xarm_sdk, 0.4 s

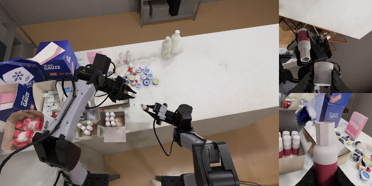R 329 -46 148, 39 91 -13, 90 -35 25, 21. L 355 15 245, 0 -78 -63, 76 -41 51, 21. Camera 52 -23 878, 44 1 -90, 3 -100 0
right.set_servo_cartesian([328.9, -46.4, 148.5, 117.0, -73.8, 130.6])
right.set_gripper_position(189)
left.set_servo_cartesian([355.5, 15.2, 244.7, 141.1, 36.3, 36.4])
left.set_gripper_position(188)

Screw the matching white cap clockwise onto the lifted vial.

right.set_servo_cartesian([327.2, -43.3, 150.4, 115.4, -73.6, 132.4])
right.set_gripper_position(96)
left.set_servo_cartesian([318.1, 6.2, 253.3, 156.3, 49.9, 55.6])
left.set_gripper_position(98)
